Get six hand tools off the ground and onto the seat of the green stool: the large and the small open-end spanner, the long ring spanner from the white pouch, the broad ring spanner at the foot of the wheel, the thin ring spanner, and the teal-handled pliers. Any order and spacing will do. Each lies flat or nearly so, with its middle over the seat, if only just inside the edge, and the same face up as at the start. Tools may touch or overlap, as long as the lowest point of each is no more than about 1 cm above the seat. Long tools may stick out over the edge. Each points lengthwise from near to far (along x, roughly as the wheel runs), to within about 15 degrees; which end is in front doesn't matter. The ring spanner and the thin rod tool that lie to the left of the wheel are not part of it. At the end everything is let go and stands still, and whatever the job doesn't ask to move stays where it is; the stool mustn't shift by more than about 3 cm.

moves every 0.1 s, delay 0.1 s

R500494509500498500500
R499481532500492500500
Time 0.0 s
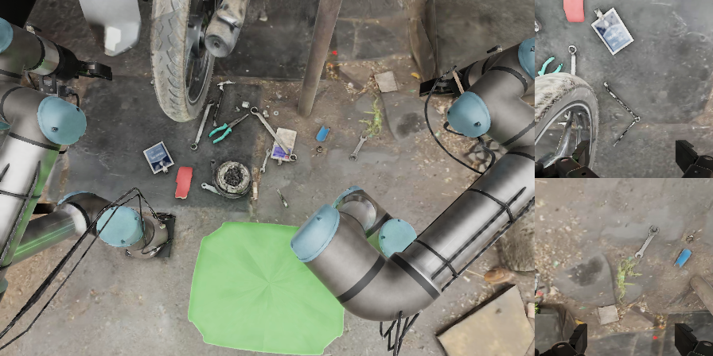C570 R618665375501589545400499504088 L382660385503588548400500505088

R495466564500485500500
R488458594500478500500
R481459611500475500500
R478468602500478500500
R481480576500484500500
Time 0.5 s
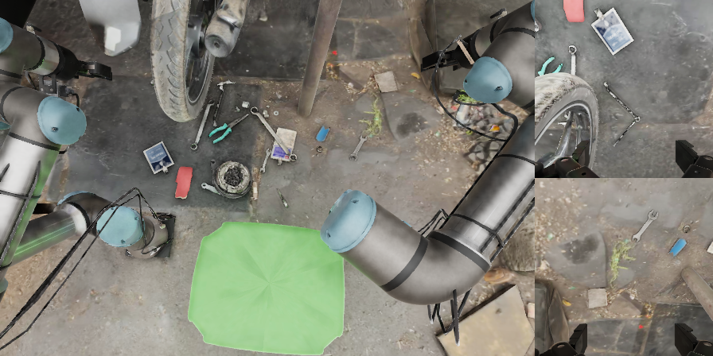C570 R617655394494589544401499488088 L382660385503588548400500505088

R486489548500490500500
R492495526500495500500
R496497513
R498498506
R499499503
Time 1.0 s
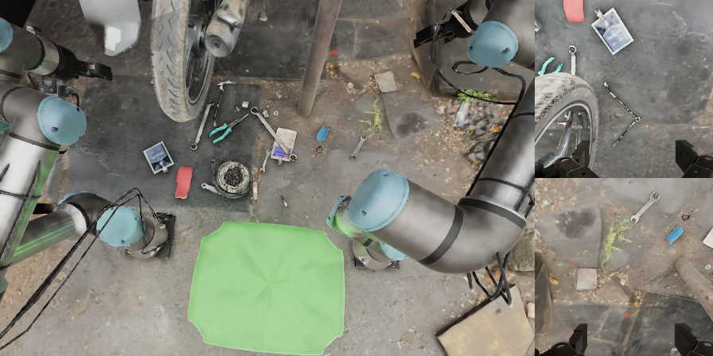C570 R613652409489590543403499477088 L382660385503588548400500505088

hold
hold
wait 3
L504504499499501500500
L515515494496504501500
L531531486491509502500
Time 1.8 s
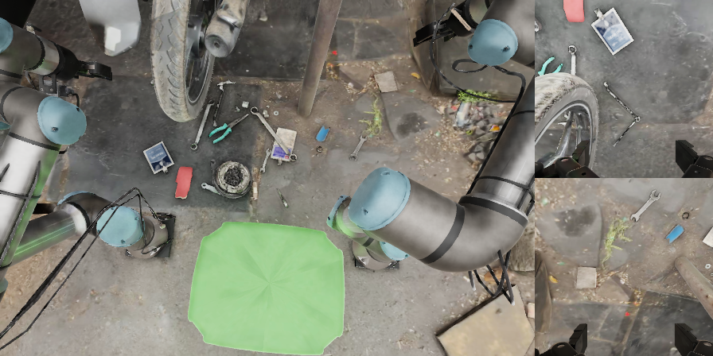C570 R612652410489589543403499477088 L382660384503588548400500506088

L548550475486515504500
L562568462481521507500
L571583447477526510500
L571593434475529514500
L554573444481523512500
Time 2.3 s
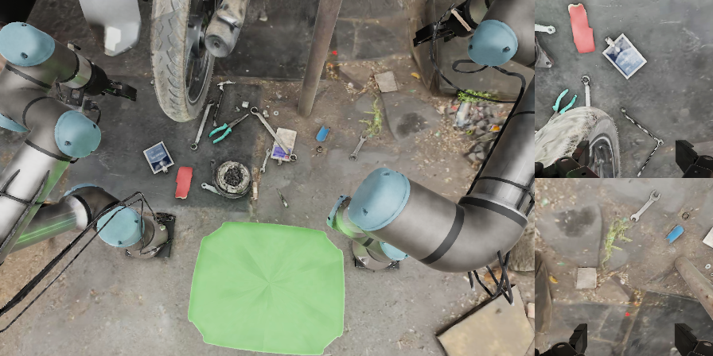C570 R612652410489589543403499477088 L397676376505594534403497522088

L546575437481525515500
L536575431481526518500
L528579425481529522500
L518579423482530525500
L507573429485529526500
